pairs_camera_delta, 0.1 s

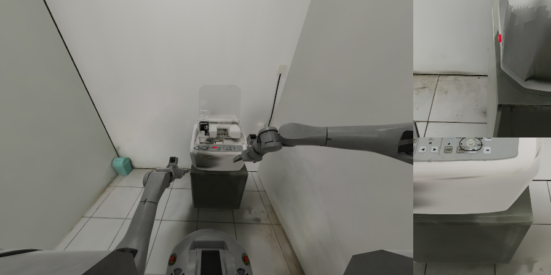R 237 151 750, -1 43 90, 100 1 0, 119. L -194 242 865, 2 18 98, 100 0 -2, 119. Base. Camera 1452, 1 -86 -51

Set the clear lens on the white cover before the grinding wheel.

R: position x=+0 y=+0 z=+0 | L: position x=+0 y=+0 z=+0 | base forward=+9 left=+3 turn_left=+0.0
